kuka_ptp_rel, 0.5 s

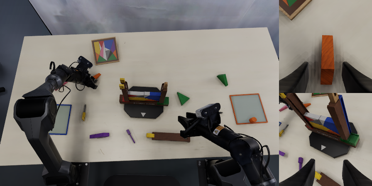R joints 16 41 -29 35 41 -18, 180 -157 224, 56 54 -63, 40 -84 -36, 33. L joints 7 122 -71 -42 32 77, 449 245 23, 36 -32 -88, -65 -76 1, 41. Camera 7 6 907, 37 0 -93, -3 -100 -1

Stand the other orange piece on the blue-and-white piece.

R: GRIP(34.3)
L: PTP_REL {A1 -0.49, A2 0.51, A3 0.16, A4 -0.46, A5 -1.10, A6 0.38}
L: GRIP(0.0)
